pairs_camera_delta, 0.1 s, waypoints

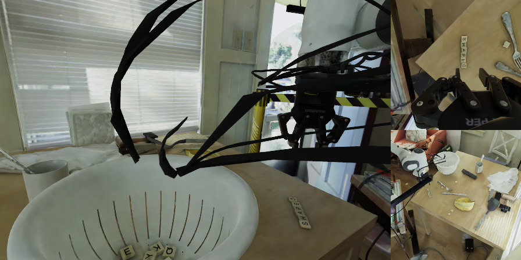R 253 54 438, -2 97 23, -97 -7 23, 44. Camera 291, 2 -97 -23

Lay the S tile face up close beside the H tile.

done
